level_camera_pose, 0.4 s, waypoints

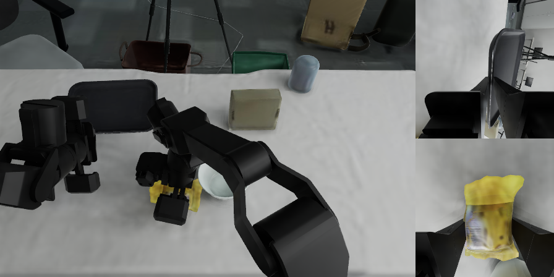R -70 610 332, -17 98 4, 15 -2 99, 55. L -245 498 409, 2 56 83, -3 -83 56, 5. Camera 629, 0 78 63, 100 0 0
R482653333483598504515498599055 L439624352502556583497417556005

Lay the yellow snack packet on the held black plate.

R480651333482598504515498599053 L439624352502556583497417556000
